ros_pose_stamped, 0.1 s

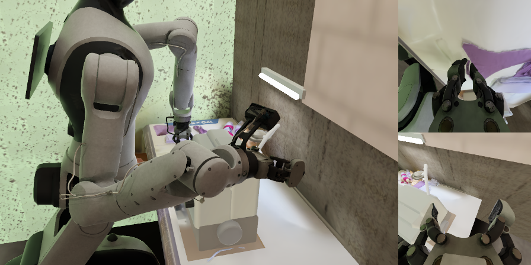R 355 -450 353, 90 36 -26, 38 -93 1, 121. L 288 264 33, 0 -4 -100, 97 -24 1, 6. Camera 2 -1020 713, 25 88 -41, 96 -27 0
right_pose: {position: {x: 0.3550, y: -0.4500, z: 0.3525}, orientation: {x: -0.778, y: -0.155, z: -0.599, w: 0.111}}
right_gripper: {position: 0.1206}
left_pose: {position: {x: 0.2879, y: 0.2642, z: 0.0332}, orientation: {x: 0.788, y: 0.615, z: -0.013, w: 0.014}}
left_gripper: {position: 0.0064}

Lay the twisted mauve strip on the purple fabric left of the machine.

left_pose: {position: {x: 0.2888, y: 0.2866, z: 0.0234}, orientation: {x: 0.784, y: 0.620, z: -0.012, w: 0.012}}
left_gripper: {position: 0.0000}
